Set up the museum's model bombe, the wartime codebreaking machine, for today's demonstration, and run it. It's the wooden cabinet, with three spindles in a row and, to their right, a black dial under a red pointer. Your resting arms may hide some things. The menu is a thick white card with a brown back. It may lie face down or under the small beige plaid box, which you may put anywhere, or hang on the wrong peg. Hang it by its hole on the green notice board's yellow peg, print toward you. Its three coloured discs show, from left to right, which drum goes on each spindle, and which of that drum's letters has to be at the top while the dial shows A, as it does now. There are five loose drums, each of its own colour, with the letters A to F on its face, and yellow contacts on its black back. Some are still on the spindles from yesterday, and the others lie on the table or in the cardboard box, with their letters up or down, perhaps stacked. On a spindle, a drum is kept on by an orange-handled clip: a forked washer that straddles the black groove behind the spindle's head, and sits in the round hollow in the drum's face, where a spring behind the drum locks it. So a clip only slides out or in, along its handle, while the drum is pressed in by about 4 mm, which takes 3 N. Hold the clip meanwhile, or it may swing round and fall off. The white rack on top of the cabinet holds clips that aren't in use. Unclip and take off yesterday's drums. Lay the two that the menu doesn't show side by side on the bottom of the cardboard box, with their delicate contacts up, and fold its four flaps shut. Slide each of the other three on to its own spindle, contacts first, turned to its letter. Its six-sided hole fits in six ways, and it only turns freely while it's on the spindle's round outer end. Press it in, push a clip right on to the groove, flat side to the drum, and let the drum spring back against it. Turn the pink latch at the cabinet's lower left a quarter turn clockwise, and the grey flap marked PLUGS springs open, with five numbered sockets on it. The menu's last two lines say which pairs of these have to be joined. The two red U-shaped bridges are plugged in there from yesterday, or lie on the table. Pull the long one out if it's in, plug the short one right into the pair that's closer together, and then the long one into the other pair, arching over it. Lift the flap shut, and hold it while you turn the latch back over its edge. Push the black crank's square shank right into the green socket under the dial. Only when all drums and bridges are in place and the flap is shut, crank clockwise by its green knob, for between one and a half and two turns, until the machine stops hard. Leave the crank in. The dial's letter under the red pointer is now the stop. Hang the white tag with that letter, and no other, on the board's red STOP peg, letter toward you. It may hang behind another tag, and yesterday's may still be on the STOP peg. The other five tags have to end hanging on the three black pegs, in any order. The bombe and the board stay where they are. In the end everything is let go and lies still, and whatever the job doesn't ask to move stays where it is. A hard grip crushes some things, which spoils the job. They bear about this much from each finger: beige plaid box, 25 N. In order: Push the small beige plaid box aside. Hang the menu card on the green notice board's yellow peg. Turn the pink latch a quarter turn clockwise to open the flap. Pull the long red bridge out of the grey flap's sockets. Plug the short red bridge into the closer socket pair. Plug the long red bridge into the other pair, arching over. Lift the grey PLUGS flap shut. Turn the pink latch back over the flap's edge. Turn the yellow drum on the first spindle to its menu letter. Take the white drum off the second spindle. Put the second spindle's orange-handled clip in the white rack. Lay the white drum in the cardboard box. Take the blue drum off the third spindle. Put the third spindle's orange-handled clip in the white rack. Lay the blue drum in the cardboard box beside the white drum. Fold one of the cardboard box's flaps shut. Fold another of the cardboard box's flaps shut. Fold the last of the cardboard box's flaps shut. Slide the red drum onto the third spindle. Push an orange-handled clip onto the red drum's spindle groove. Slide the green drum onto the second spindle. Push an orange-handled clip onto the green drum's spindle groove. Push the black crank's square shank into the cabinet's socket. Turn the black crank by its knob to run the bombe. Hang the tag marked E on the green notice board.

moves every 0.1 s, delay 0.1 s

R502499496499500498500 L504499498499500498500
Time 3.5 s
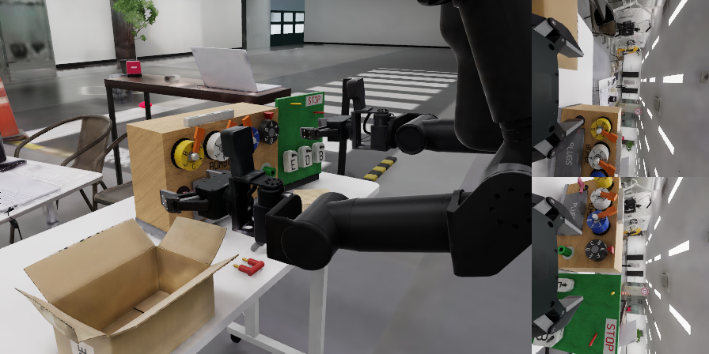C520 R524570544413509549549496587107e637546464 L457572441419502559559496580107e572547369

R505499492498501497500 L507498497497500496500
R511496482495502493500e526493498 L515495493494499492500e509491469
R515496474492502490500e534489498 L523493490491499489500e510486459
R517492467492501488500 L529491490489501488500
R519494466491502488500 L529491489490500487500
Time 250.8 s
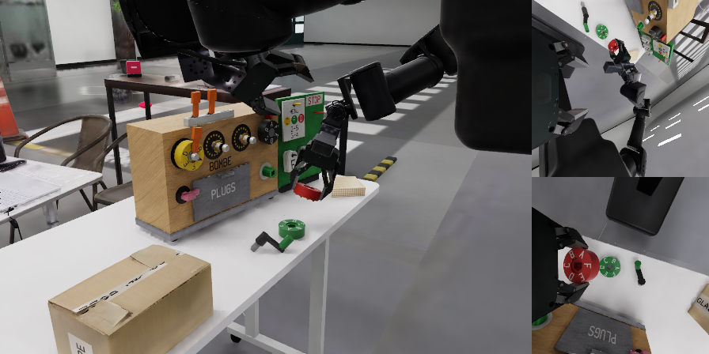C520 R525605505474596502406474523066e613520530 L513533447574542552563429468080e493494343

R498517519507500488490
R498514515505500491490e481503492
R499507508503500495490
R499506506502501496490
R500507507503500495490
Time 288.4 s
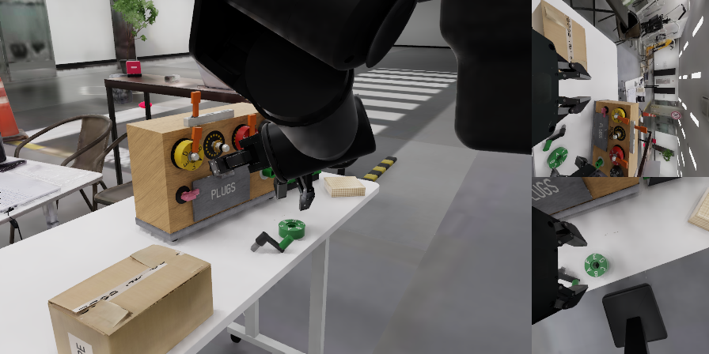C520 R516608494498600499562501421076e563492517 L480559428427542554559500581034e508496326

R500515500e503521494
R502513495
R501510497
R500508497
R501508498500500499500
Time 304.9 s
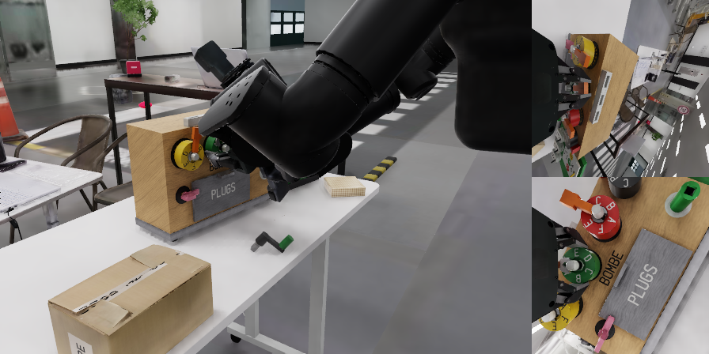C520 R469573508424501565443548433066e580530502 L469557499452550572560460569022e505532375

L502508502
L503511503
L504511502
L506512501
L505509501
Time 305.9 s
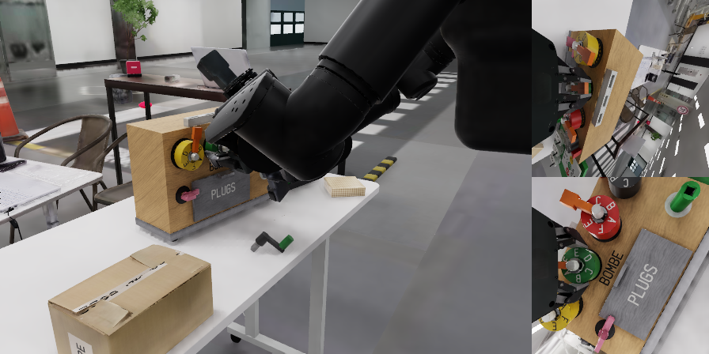C520 R469573508424501565443548433066e580530502 L469561501451549572560459569022e507533376

L503504500
L503503499
L502503499
L502503500
L502502500
L502502500
L502502500
L501502500
L501501500
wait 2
L501502500
L501504500
L501504500
L501503500
L501503500
L501503500
L501504500
L501504500
L501503500
L501503500
L501504500
L501503500
L501503500
L501504500
L501503500
R500499499 L502503500
R502499498 L502502499
R501499499501500500514 L502502499
R501500499501500500512 L502502499
R502501499500501500508 L502502499
R503503498 L502502499
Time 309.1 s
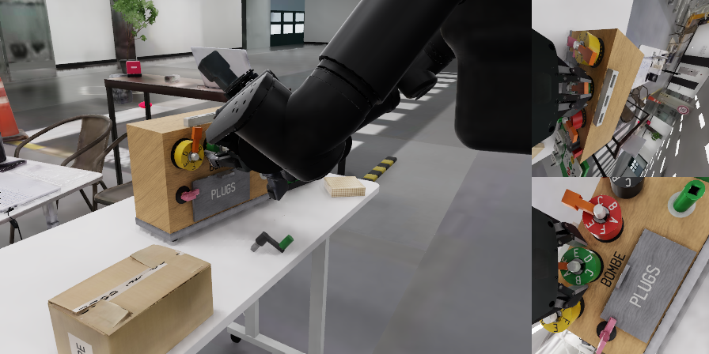C520 R469571508424500565443548433076e580530502 L470562500451549572560459569022e507533376

R503503497 L501502499
R503504496 L501502500
R502504497 L501502499500500499514
R502503498 L501501499500500499514
R502502499 L499498499500500500511
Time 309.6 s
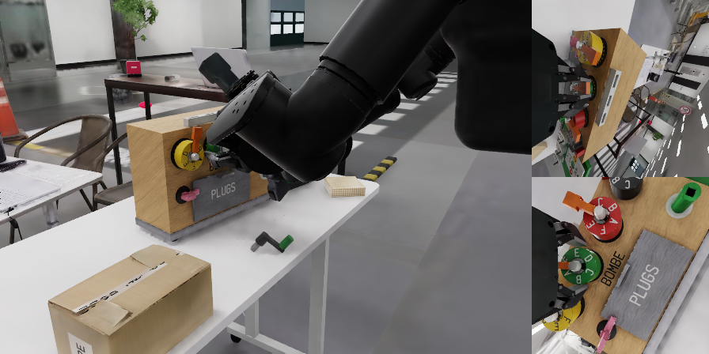C520 R469572508424500565443547433076e580530502 L471563500453551572560459569028e507533376

L494493500
L495493501
L495493501
L496493501
L497495501
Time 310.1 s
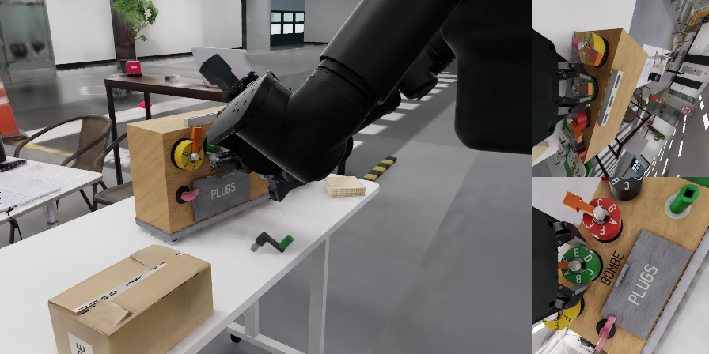C520 R470572508424501565443548433076e581530502 L471563500453551572560459569034e507533376

L498497500
L498498500
hold
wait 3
R510500490 L507493490
R520501481 L513486480
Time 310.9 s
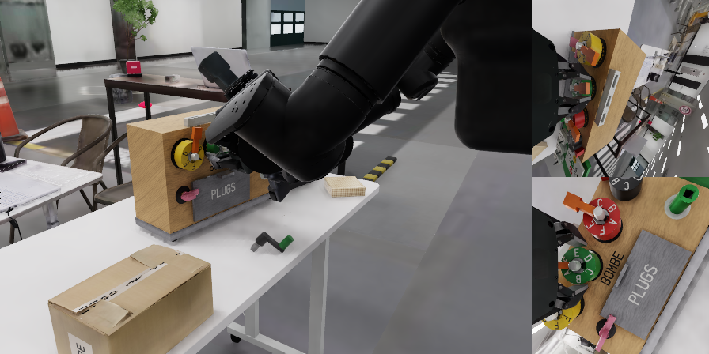C520 R471572507425500566443548434076e581530502 L471562499452551572560459569034e507533375

R523505476498498499500 L516486477
R523506477497497498500 L515488479
R519512481493496493492 L509494488
R516518483489495489492 L503500496
R514517486488494488484 L501502499
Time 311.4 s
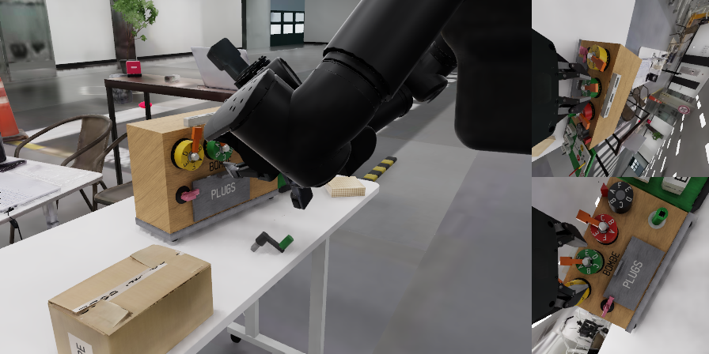C520 R481577497422511562449547428072e588532506 L476555491452550572560459568034e507532367

R513517487487494488484
R513516487487494488484
R513516487488494488484
R512516487488494488486
R512516487487494488491
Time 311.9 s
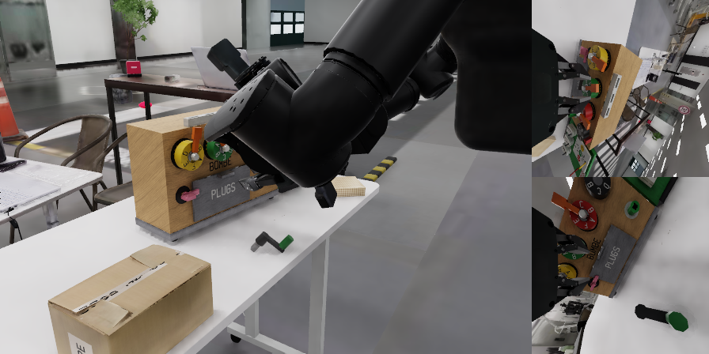C520 R490588489423544547469538413046e593531512 L476556491452551572560459569034e507532367

R511515488487494489500
R511515489488495489500
R512516489488495488500
R511516488488494488500
R511515489488494489500
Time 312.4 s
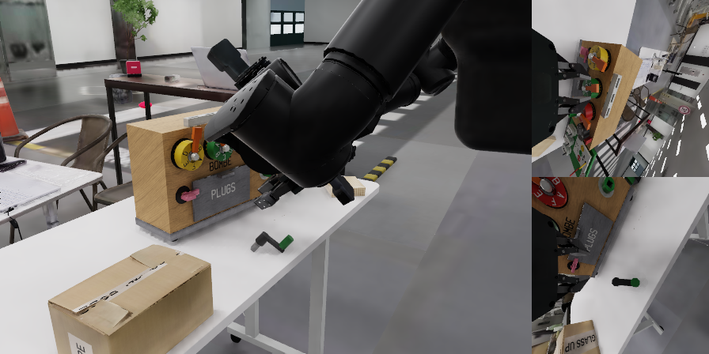C520 R497598481433570524487521403040e596529516 L476556491452551572560459569034e507532367

R511516490488495488500
R511516492489495489500
R507513492491496491500
R505510495494498493500
R497508498497499497500
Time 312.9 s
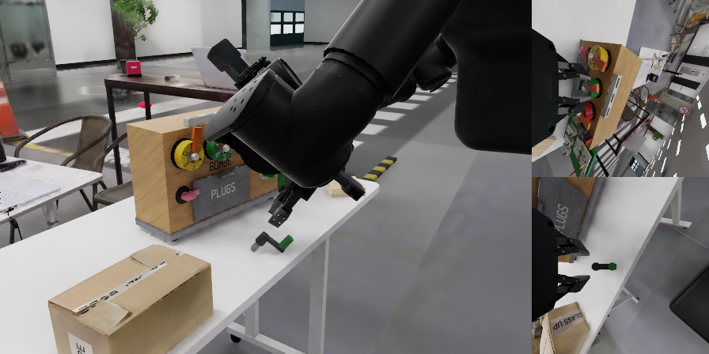C520 R504607475448585503499503400040e594527518 L476556491452551572560459569034e507532367

R493508500
R493508500499500500500
R494507499
R494506500
R495506499
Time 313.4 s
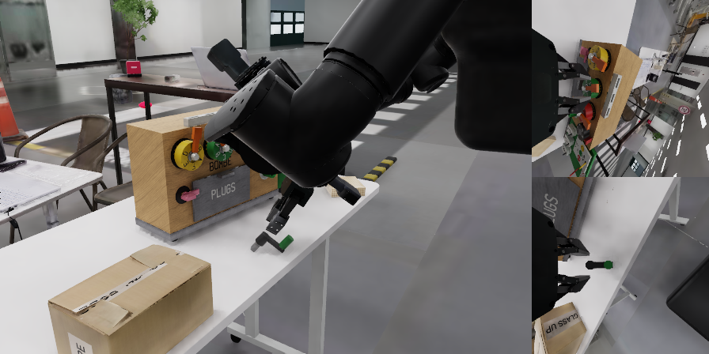C520 R503611474450586501499500400040e592528516 L476556491452551572560459569034e507532367

R495506499499499500500
R496505499
R496502501
R497500500
R497499500
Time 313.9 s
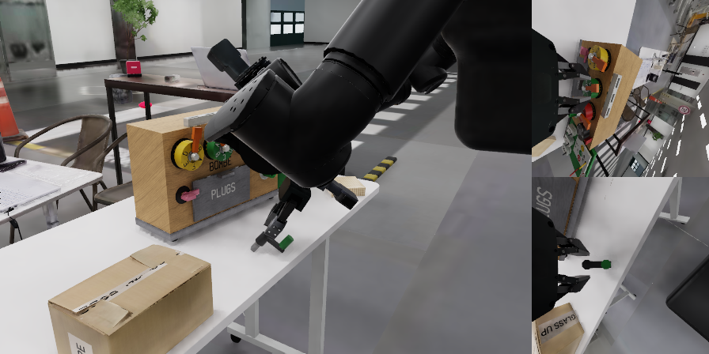C520 R502614474450587500500500400040e591528514 L476556491452551572560459569034e507532367

R498499500
R498499499
hold
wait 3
R495507501500502500500
R491514502500503500500
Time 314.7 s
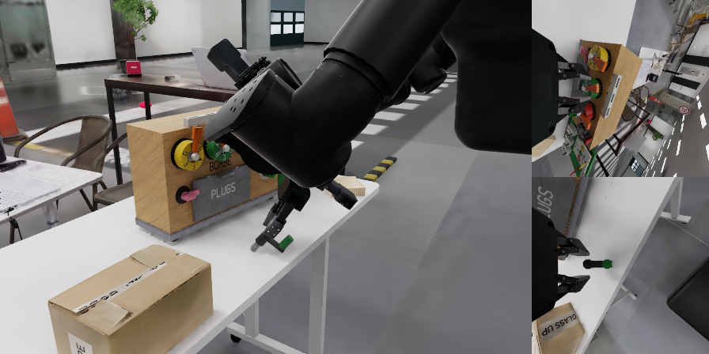C520 R501614474449586500499500400040e590528514 L476556491452551572560459569034e507532367

R494514500
R497510499
R497508499
R496508499
R498505500
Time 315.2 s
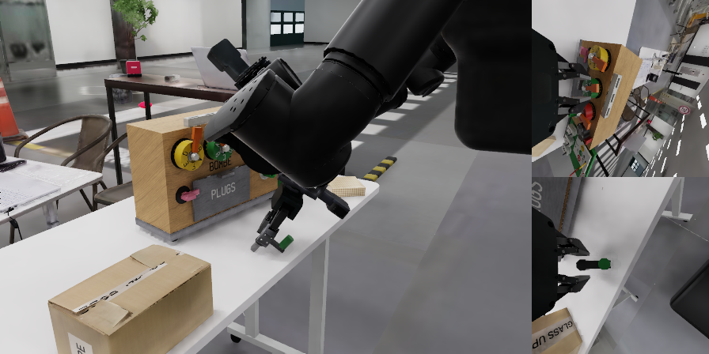C520 R497619474449586501497500400040e587529510 L476556491452551572560459569034e507532367

R500502500
R501501500500500499460
R501501500500500499460
R501500499500500500473
R501500500500500500479
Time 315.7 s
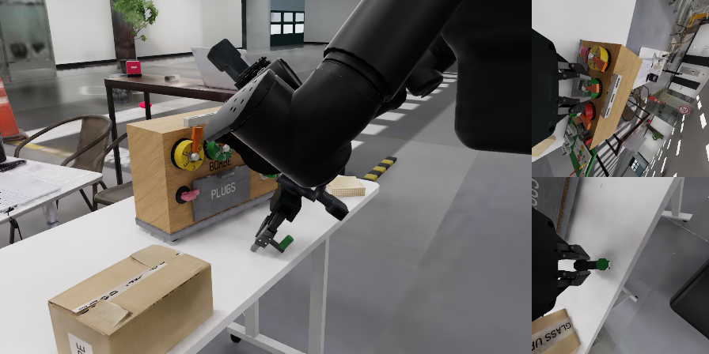C520 R497620474450587501497500400022e586529509 L476556491452551572560459569034e507532367

R501500500500500500479
R500500501500500500479
R500489500
R500478500
R497463501
R497455502
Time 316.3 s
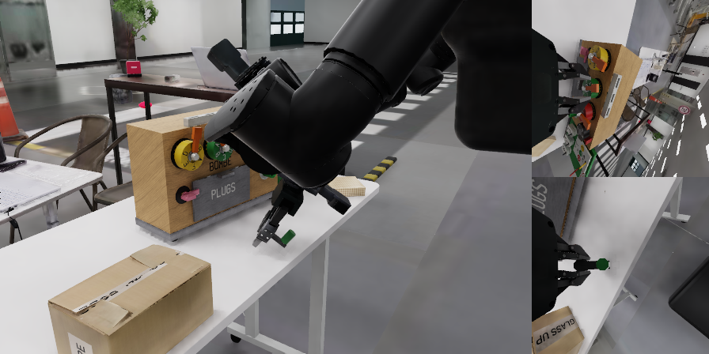C520 R498615474451587501498500400022e587528511 L476556491452551572560459569034e507532367

R496469502
R496489501
R499499501
hold
R503499515502505506490
R507498530505510512490
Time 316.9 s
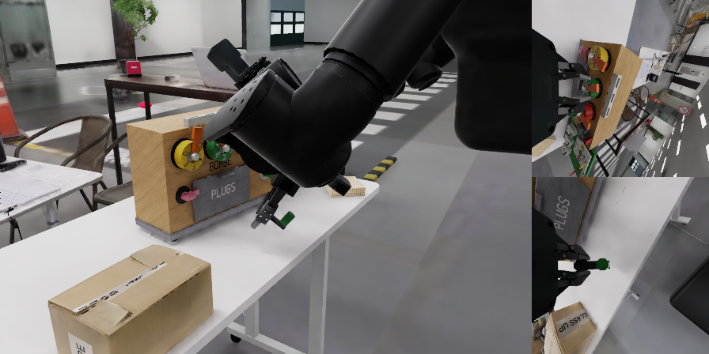C520 R497605475448585502496500400022e590526516 L476556491452551572560459569034e507532367

R513501536505511512490
R513501532504510512490
R512501533505511513490
R514502533505511513490
R514502532505510513490
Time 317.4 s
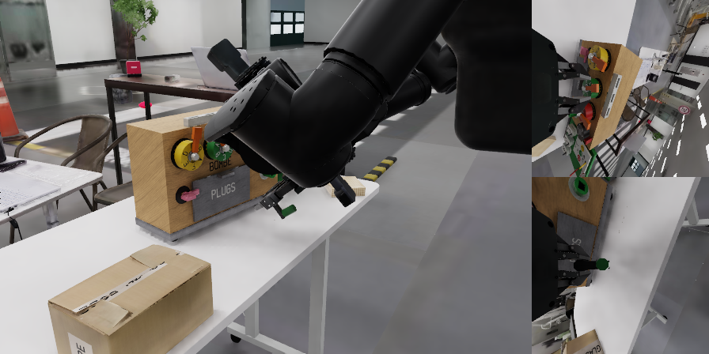C520 R500603494431569522476506403022e605529520 L476556491452551572560459569034e507532367

R514502533505510512490
R514503534505511512490
R514503535505511513490
R514503535505511513490
R513503536505511512490
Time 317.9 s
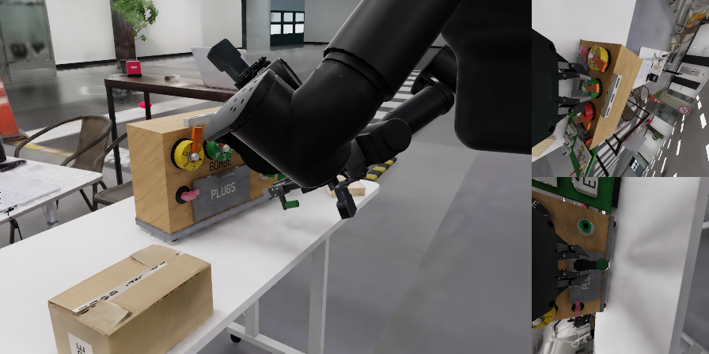C520 R506602511422547542456507410022e616533518 L476556491452551572560459569034e507532367

R512502532505511511490
R509501526504509510490
R507502520503507508490
R504501512502504504490
R503500509501503503490
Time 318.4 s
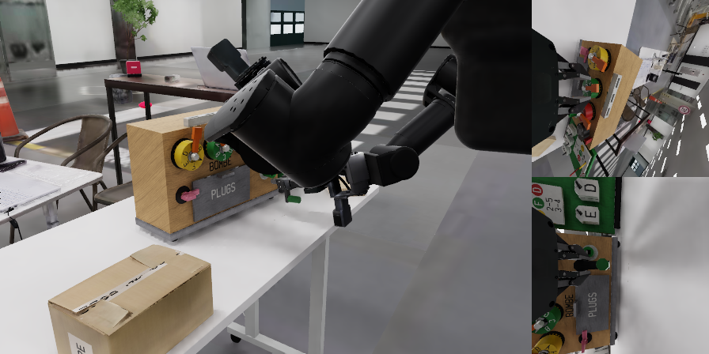C520 R510603525423529556442504419022e619537512 L476556491452551572560459569034e507532367

R502498511502503505490
R503500511502503504490
R503501508501503503490
R501499507501502503490
R501499507501502503490
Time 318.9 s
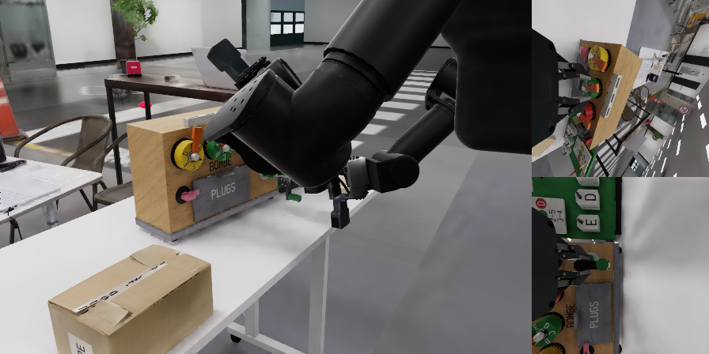C520 R512602530424523561438502422022e618538510 L476556491452551572560459569034e507532367

R501499507501502503490
R502500507501502503490
R501500504
hold
hold
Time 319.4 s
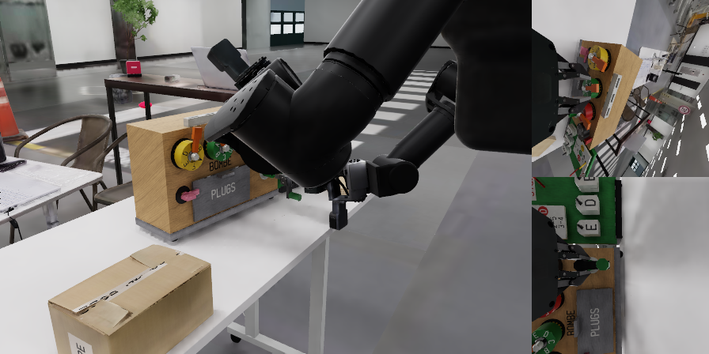C520 R513602533425519564435501424022e617539508 L476556491452551572560459569034e507532367

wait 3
R498499502
R496497505501500501490
R495497507
R495496507
R495497506
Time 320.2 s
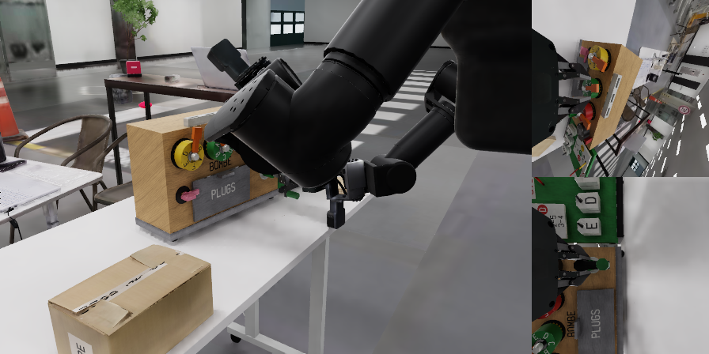C520 R511602535425517564435501424022e616539508 L476556491452551572560459569034e507532367

R494499506
R496500505
R495499505
R494498505
R495498504
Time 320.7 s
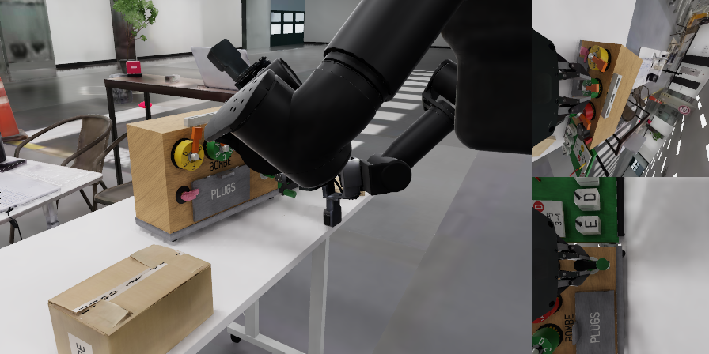C520 R509601537425518564435501424022e615539508 L476556491452551572560459569034e507532367

R497498503
R498498502
R498498501
R498498501
R498498501
R499499501
R499499501
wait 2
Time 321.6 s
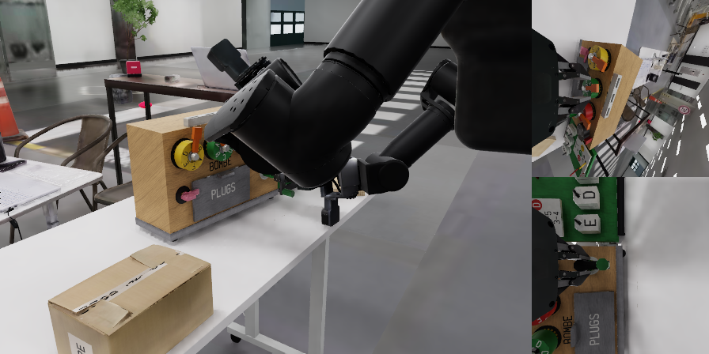C520 R509601538425518564435501424022e614539508 L476556491452551572560459569034e507532367

R497499503
R495499505
R494499505
R494499505
R494499505
R494499505
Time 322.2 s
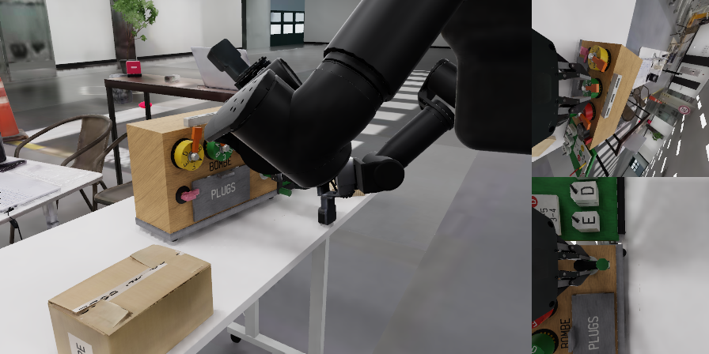C520 R506601539425518564435501424022e612539507 L476556491452551572560459569034e507532367

R496499503
R496499503
R496498503
R496498503
R496498503
R496498503
R496498503
R496498503
R496498503
R496498503
R496498503
R496498503
R496498503
R496498503500500500515
R497498503500500500515
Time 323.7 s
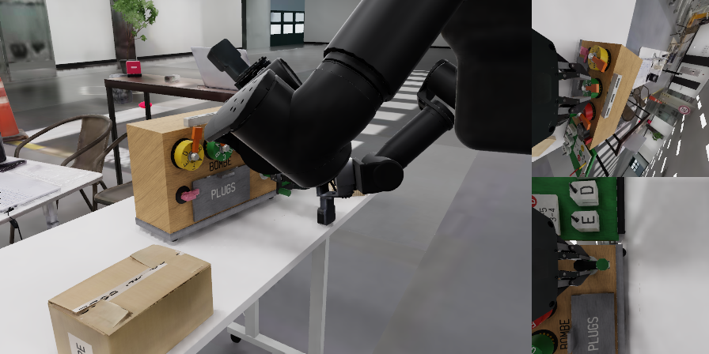C520 R506602540425517564435501424022e611539507 L476556491452551572560459569034e507532367

R498498502500500500512
R502503500
R512502491
R521499483499501500500
R518501484494501504500
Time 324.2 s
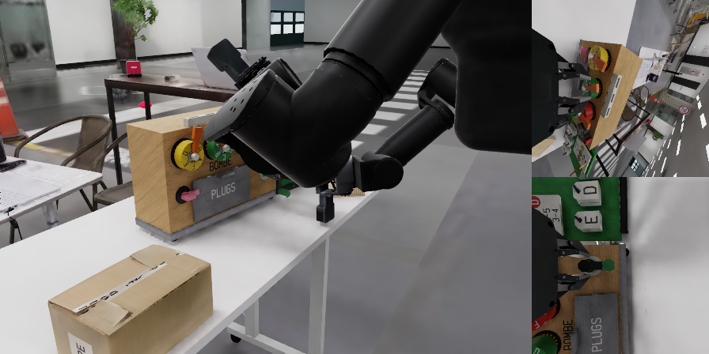C520 R507599539426517565434500425035e612539508 L476556491452551572560459569034e507532367

R511502488490502508500
R506503495488503511500
R503504496486504512500
R504505498486505511500
R503503497486504512500
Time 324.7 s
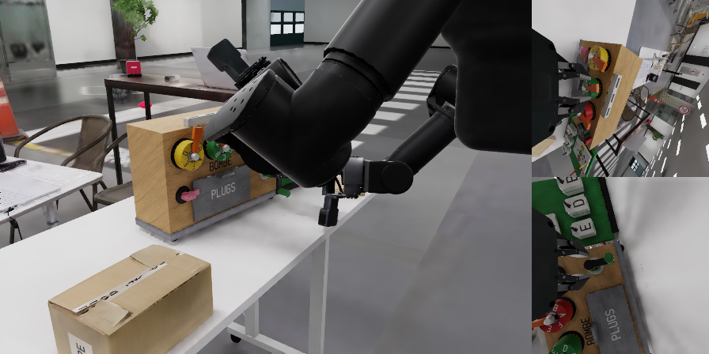C520 R511600536426516565433474430035e616542503 L476556491452551572560459569034e507532367

R504504498486504512500
R504504498486504512500
R503504497486504512500
R503503497486504511500
R502502497485504512500
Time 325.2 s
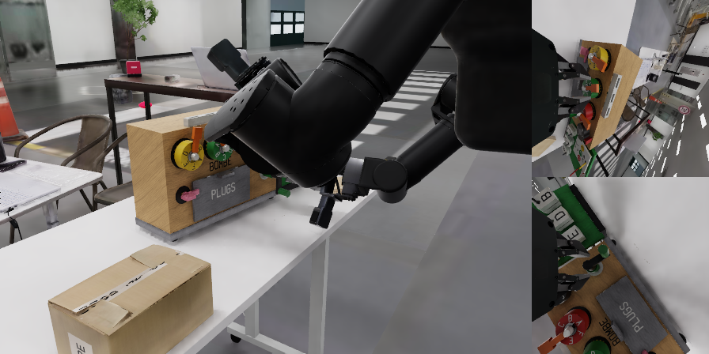C520 R512601535426517565439443446035e617545496 L476556491452551572560459569034e507532367

R502502498485504512500
R503502497486505512500
R503502497486504512500
R502503497485504512500
R502503498486504512500
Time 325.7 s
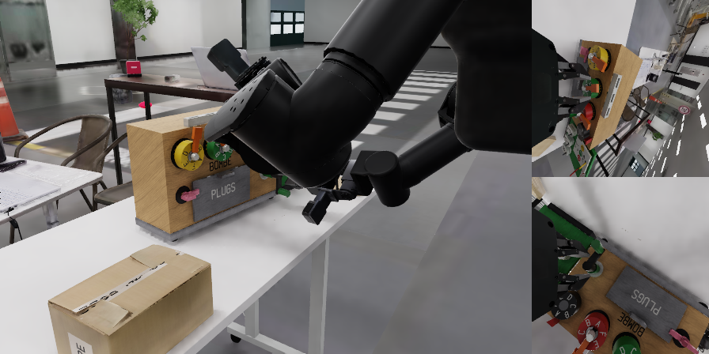C520 R512602535427518566452418468035e618546491 L476556491452551572560459569034e507532367

R502502497486504512500
R503502497485504512500
R503502498486504512500
R502502498486504512500
R502503497485504512500e504500499
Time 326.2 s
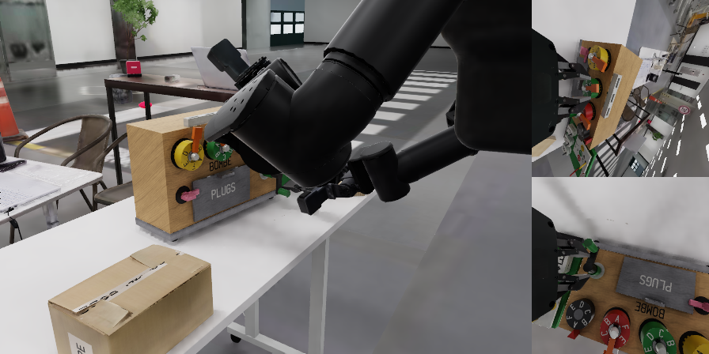C520 R513603534428518567471405494035e621547486 L476556491452551572560459569034e507532367

R503502498486504513500e505500501
R501501497487503512500
R502502498486504512500
R502502498486504512500
R503502498486504512500
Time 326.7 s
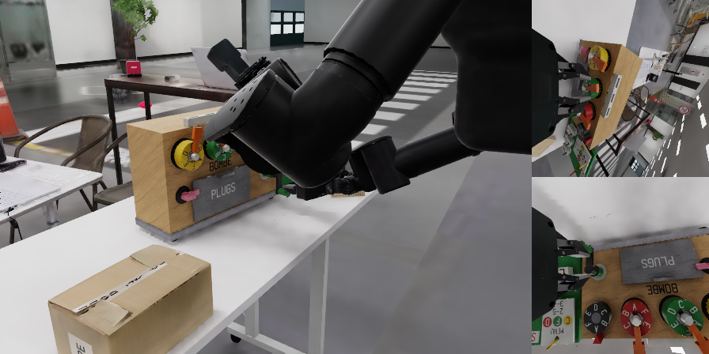C520 R514604533428519567494403522035e623547485 L476556491452551572560459569034e507532367

R503502498486504512500e506499502
R503503498486504512500e505499504
R501501498487503512500
R502501498486504512500
R503503498486504512500
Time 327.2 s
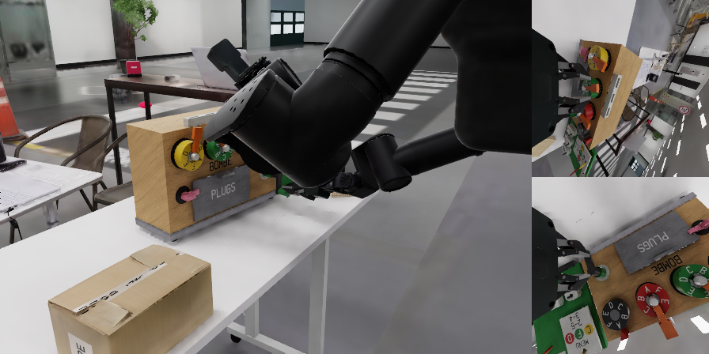C520 R514605533428521567518413546035e625547484 L476556491452551572560459569034e507532367

R503503497486504512500
R504505498486504512500e504499504
R504504498486504512500e503499507
R502503498487502511500
R502503497487503512500
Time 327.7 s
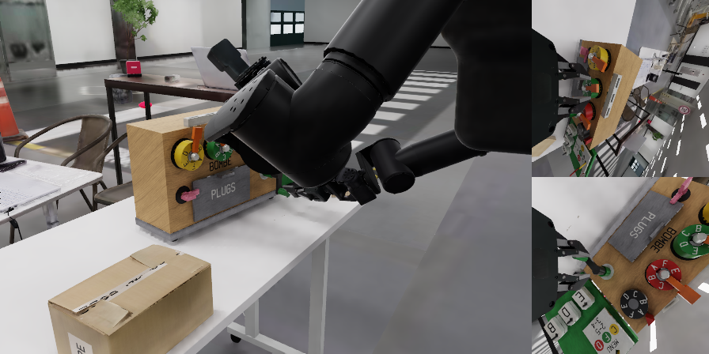C520 R515606532428522566540435564035e627547484 L476556491452551572560459569034e507532367

R504506498486504512500
R504506496486504512500
R504506496486504511500e500500503
R504507496485503511500e500499505
R502504496487502512500
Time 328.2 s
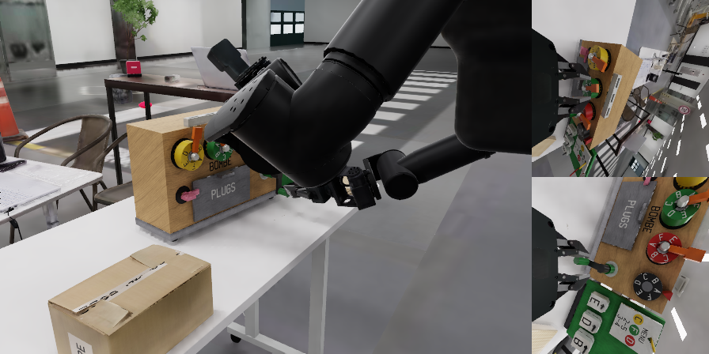C520 R517607531429523566557465574035e626548482 L476556491452551572560459569034e507532367

R503506495487503512500
R505508494486504511500
R507510494486504511500e496500498
R501509499491502507500e491500506
R492508503497499502500
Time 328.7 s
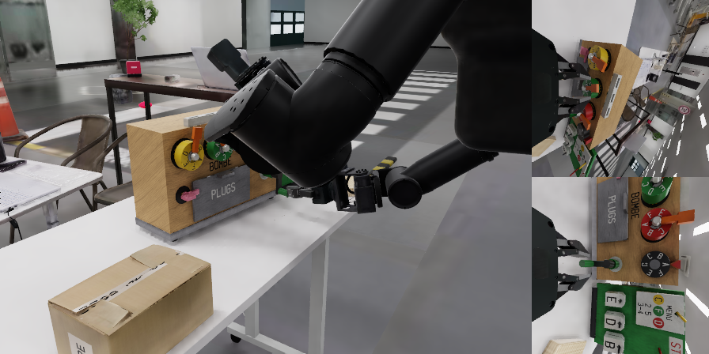C520 R519610530428523566567497574035e624548481 L476556491452551572560459569034e507532367

R488503506
R489503505
R492502506e487498510
R495501504e492498511
R494500501
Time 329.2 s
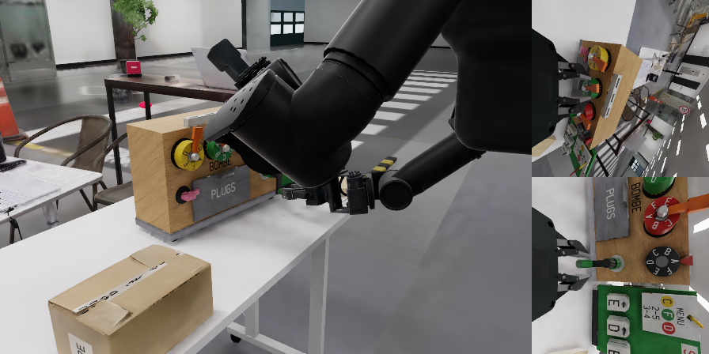C520 R515612533428524565567499574035e617548484 L476556491452551572560459569034e507532367

R494501501
R494502502
R494502502
R496501501e492498508
R498501501e494498509
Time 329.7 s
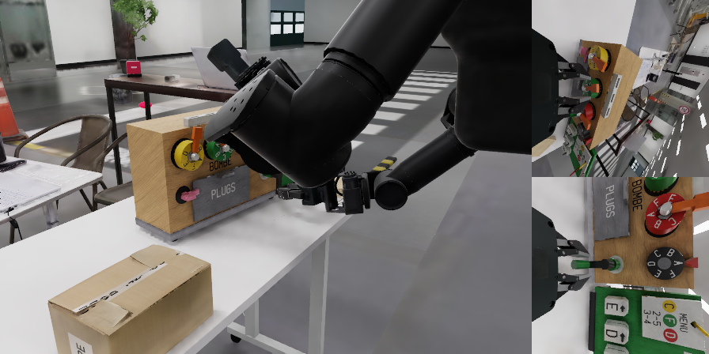C520 R512613535428524565567499574035e613547486 L476556491452551572560459569034e507532367

R497500499
R498501499501499500465
R500501499500500500465
R499501497500499500477
R501501499500500500483
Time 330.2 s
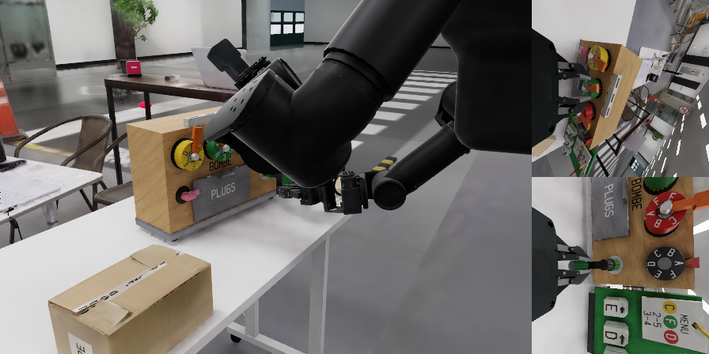C520 R511613535427523565566499575018e612546488 L476556491452551572560459569034e507532367

R501501499500500500483
R500501499500500500483
hold
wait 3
R497500497
R494500495
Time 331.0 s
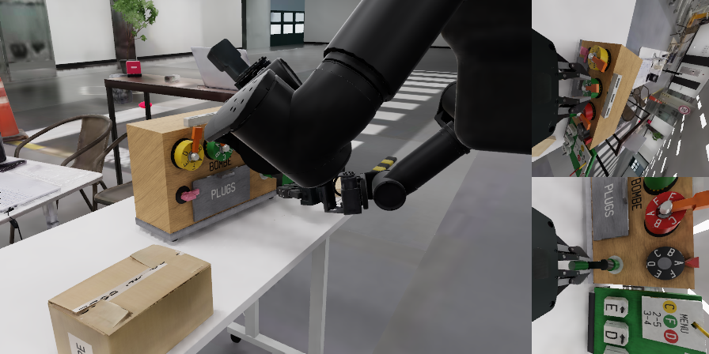C520 R511613535427523565567499575018e611546487 L476556491452551572560459569034e507532367

R489497490
R486494485
R484487483
R485482483e507499509
R488477487e512498515
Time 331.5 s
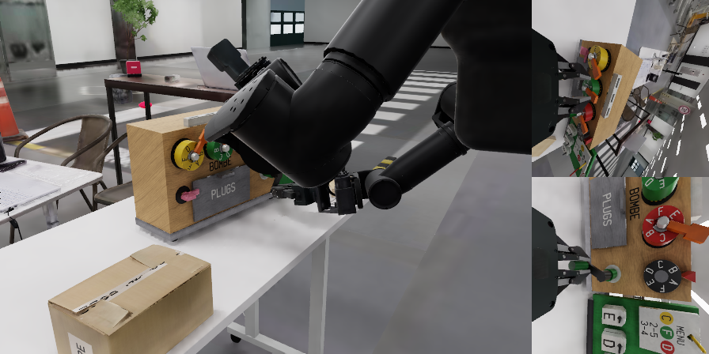C520 R507611530428524566567499574018e611546487 L476556491452551572560459569034e507532367

R490473491
R494470497
R499470502
R505472507
R508475511
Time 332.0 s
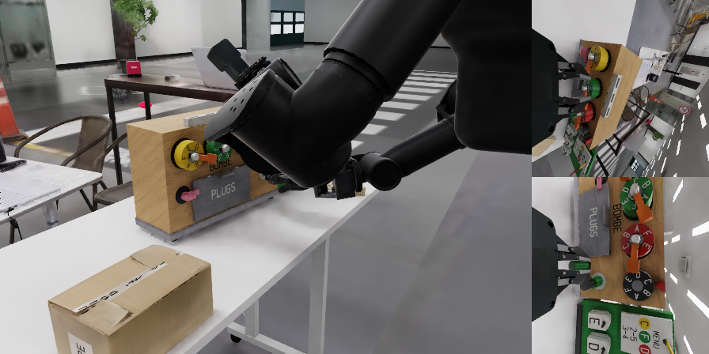C520 R504598526427524564566499575018e618545494 L476556491452551572560459569034e507532367

R512480516
R514483519
R517489522
R518494524
R519502524
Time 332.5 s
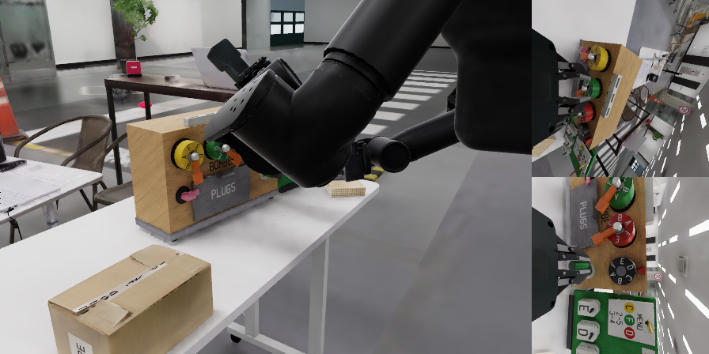C520 R510590533427523564566499576018e627543500 L476556491452551572560459569034e507532367

R519508525
R517515523
R515521521
R509524513
R504522507
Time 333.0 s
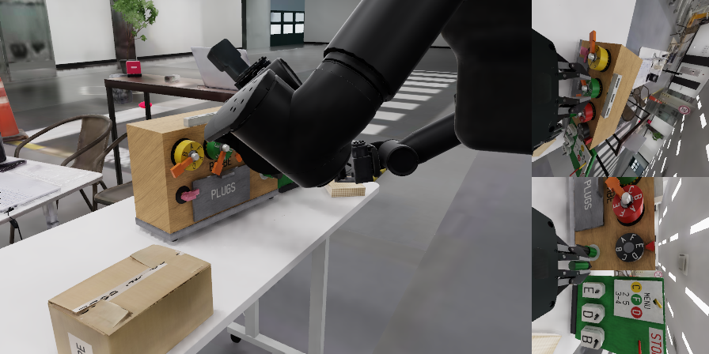C520 R518597543427523565566499575018e630542502 L476556491452551572560459569034e507532367

R500523502
R497524499
R493523495
R490521491
R487516488
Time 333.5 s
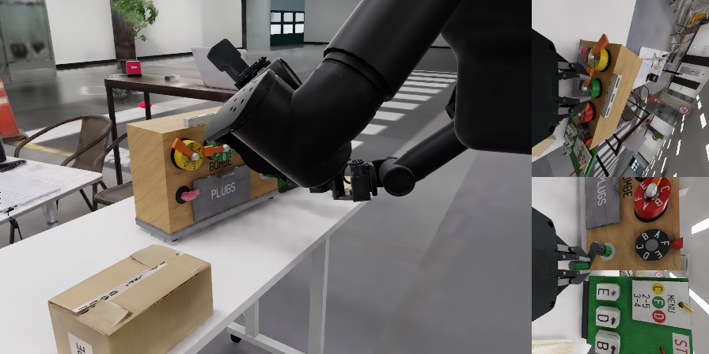C520 R517608542427523565566499575018e621545496 L476556491452551572560459569034e507532367

R486513485
R484507483
R482503482
R483497482
R483492482
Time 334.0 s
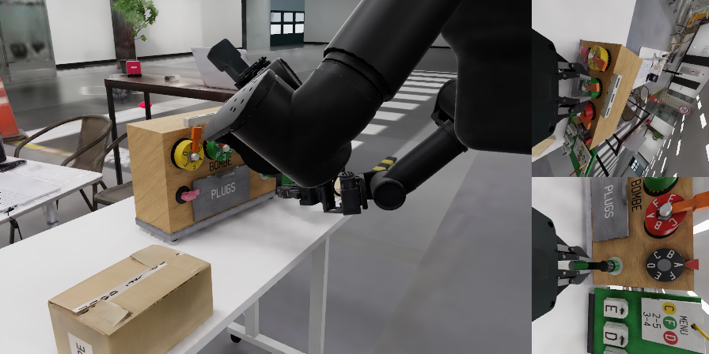C520 R510613534428523565567499574018e611546489 L476556491452551572560459569034e507532367

R484485483
R485479484
R490475489e513498515
R493473493e514497519
R497471500
